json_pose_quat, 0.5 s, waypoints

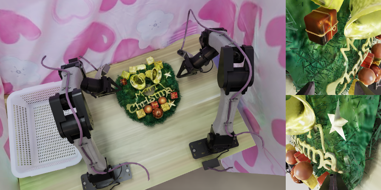R 324 -184 71, -17 77 -62, 3 -62 -78, 0. L 335 102 79, -19 -77 -61, -18 -58 79, 35. Camera -6 73 1054, 28 -7 -96, -28 -96 -1
{"right": {"position": [0.324, -0.184, 0.071], "rotation": [0.433, -0.897, -0.053, 0.070], "gripper": 0.000}, "left": {"position": [0.335, 0.102, 0.079], "rotation": [0.438, 0.889, -0.127, -0.046], "gripper": 0.035}}

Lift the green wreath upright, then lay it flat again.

{"right": {"position": [0.325, -0.183, 0.072], "rotation": [0.492, -0.866, -0.079, 0.045]}, "left": {"position": [0.329, 0.099, 0.070], "rotation": [0.472, 0.873, -0.104, -0.064]}}
